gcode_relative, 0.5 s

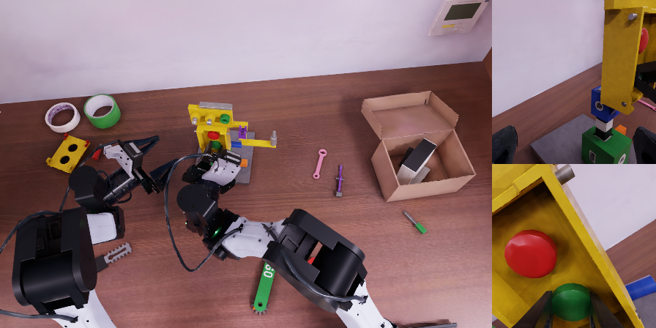R 436 47 179, 98 -21 -4, -20 -84 -51, 25. L 446 162 172, 58 -81 3, -82 -58 0, 76. Camera -1 1 919, 47 -3 -88, -9 -100 -2

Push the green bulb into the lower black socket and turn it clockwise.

T1 G91 G1 X-2.4 Y3.5 Z-0.3 A-1.2 B0.3 C0.3 S40.0
T2 G91 G1 X-10.0 Y12.5 Z-4.7 A4.4 B2.3 C-0.3 S52.3
